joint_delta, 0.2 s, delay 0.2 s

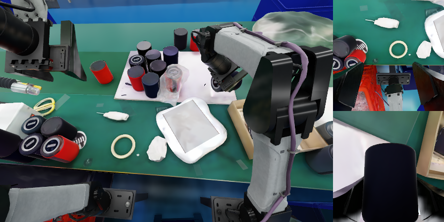R joints 15 129 112 -69 45 81, 456 -206 102, 23 -67 -70, -93 -36 4, 81. L joints 11 85 111 -88 6 9, 273 270 316, 47 -1 -88, 1 -100 2, 87. Camera 45 -6 546, 50 8 -86, 7 -100 -5

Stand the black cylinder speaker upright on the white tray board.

R436569684351272543458
